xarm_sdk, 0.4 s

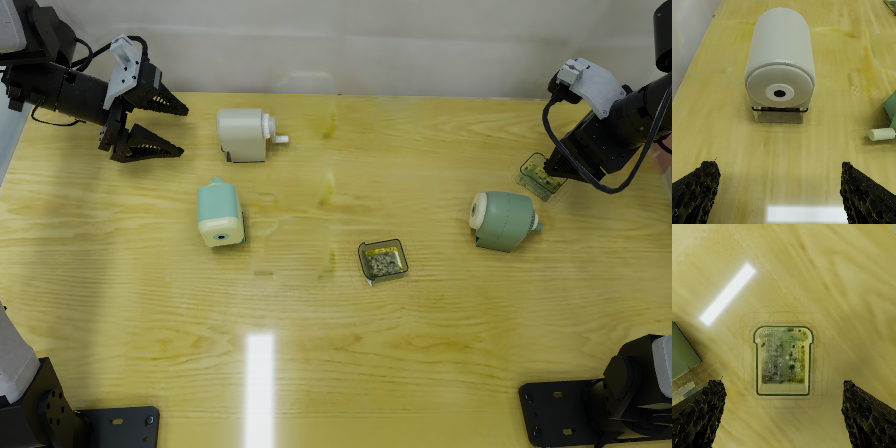R 315 -317 80, 25 23 -94, 66 -75 0, 71. L 396 213 52, -1 -83 -56, -100 0 1, 73. Camera -40 31 590, 46 -6 -89, -6 -100 3
right.set_servo_cartesian([314.8, -317.5, 80.1, -179.9, -19.8, 41.6])
right.set_gripper_position(638)
left.set_servo_cartesian([395.8, 213.2, 52.0, 179.0, -55.9, -89.4])
left.set_gripper_position(663)

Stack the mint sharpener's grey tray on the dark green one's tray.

right.set_servo_cartesian([322.0, -314.6, 37.7, -179.9, -19.8, 41.5])
right.set_gripper_position(647)
left.set_servo_cartesian([395.7, 213.2, 52.0, 178.9, -56.0, -89.3])
left.set_gripper_position(664)
